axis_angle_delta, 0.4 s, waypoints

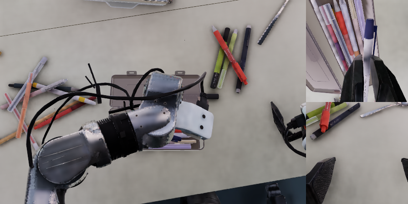R 275 -320 35, 89 13 -44, 22 -97 15, 82. L 241 -41 83, -21 5 -98, -91 36 21, 9. Camera 142 -15 844, 20 -3 -98, -15 -99 0

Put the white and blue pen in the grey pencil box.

right gripper: 8.2
left position: -0.2 -3.1 -4.9; rotation: 0.08 0.14 0.99 11.7; gripper: 0.0
